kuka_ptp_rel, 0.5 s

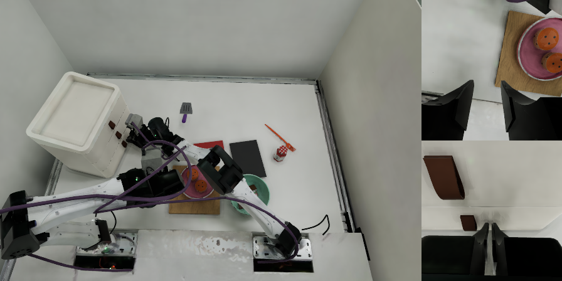R joints 51 161 123 26 -27 -5, 400 293 37, 21 96 -21, 98 -22 -2, 3. L joints -64 75 56 -60 -34 -71, 161 126 141, 56 10 -82, 19 -98 1, 41. Camera -89 -42 963, 47 0 -88, 3 -100 2

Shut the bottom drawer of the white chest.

R: PTP_REL {A1 -0.02, A2 0.08, A3 -0.06, A4 -0.05, A5 0.35, A6 0.20}
R: GRIP(3.0)
L: GRIP(41.1)
